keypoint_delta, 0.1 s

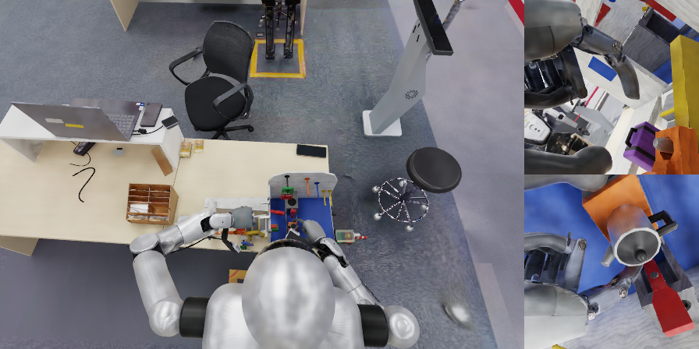R 121 1186 369, -60 80 6, -4 -11 99, 54, tips 49 112 114, 44 179 115, 15 109 55, -1 115 59, -24 114 57. L -84 1182 410, 6 83 55, -100 5 3, 46, tips 43 -116 99, 45 -159 130, 17 -105 64, 1 -110 63, -23 -110 63. Camera 1316, -1 88 47, 100 1 0

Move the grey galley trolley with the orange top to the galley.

R501505501497495541500506455i500500500r500500500 L500500500495500500504499500i500500500
